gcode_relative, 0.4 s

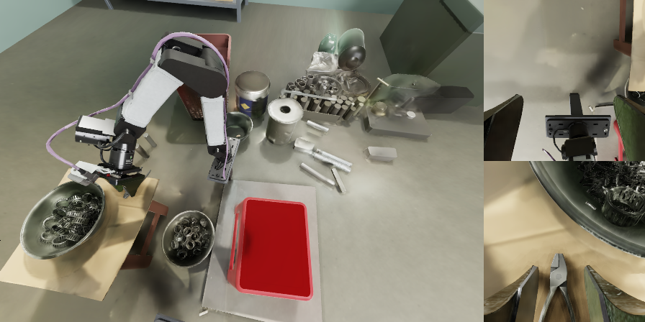R 254 -74 291, 8 82 -57, 100 -10 0, 42. L 270 351 510, 46 -1 -89, 0 -100 1, 87. Camera -150 0 811, 11 -46 -88, -97 -24 0

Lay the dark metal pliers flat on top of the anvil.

T1 G91 G1 X-0.3 Y0.1 Z1.2 A0.1 B0.3 C0.0 S0.0
